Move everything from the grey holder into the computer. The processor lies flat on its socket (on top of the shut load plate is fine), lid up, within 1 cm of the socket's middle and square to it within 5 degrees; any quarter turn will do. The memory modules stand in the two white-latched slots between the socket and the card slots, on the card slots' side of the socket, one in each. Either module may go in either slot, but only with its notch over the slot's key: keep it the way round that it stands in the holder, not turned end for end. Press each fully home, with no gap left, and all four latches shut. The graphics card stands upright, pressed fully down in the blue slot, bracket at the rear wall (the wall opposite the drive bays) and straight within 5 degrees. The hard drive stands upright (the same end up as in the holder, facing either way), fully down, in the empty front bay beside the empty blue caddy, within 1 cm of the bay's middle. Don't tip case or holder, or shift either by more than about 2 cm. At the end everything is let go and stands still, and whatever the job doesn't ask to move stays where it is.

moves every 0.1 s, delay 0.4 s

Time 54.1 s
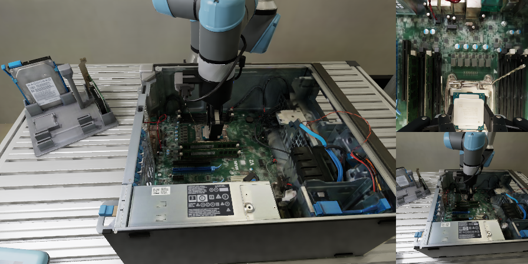C547 R509614357500600500493500600045

R499498499
R499499499
R499499499499500500514
R500499499500500500511
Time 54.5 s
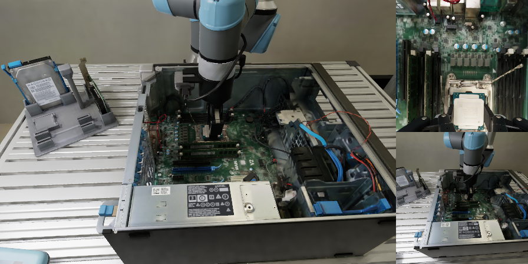C547 R509613357500600500493500600045

R500500499500500500511
R500500500500500500511
R500500500500500500507
hold
hold
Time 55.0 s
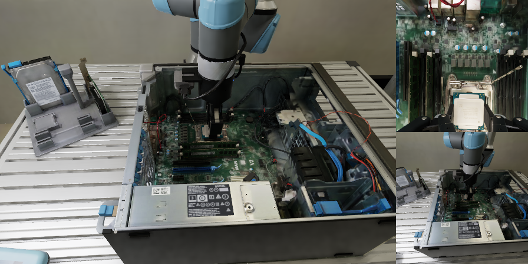C547 R509613357500600500494500600047

hold
R500493500
R500486499
R500465499
R500446499
R495424501500500500494
R489409504500500500494
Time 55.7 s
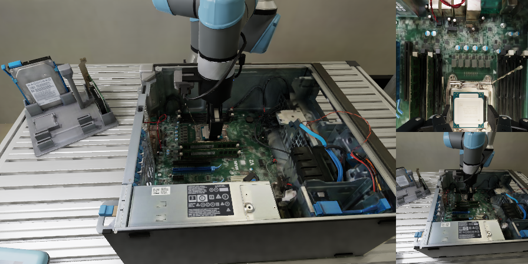C547 R509612357500600500494500600056

R472405510500505500485
R456405516500509500485
R437416523500518500483
R424426529500525500484
